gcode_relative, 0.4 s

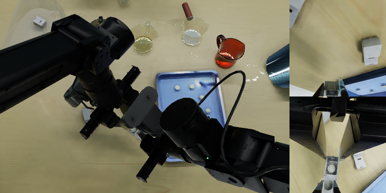R 201 -11 72, 39 56 -73, 82 -57 0, 9. L 229 23 49, -26 -35 -90, 82 -57 -1, 18. Camera 2 12 711, 40 -4 -92, 0 -100 4

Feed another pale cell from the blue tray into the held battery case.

T1 G91 G1 X11.6 Y12.7 Z-10.5 A0.0 B0.0 C-0.1 S3.3
T2 G91 G1 X0.0 Y0.0 Z0.0 A0.0 B0.0 C0.0 S7.3
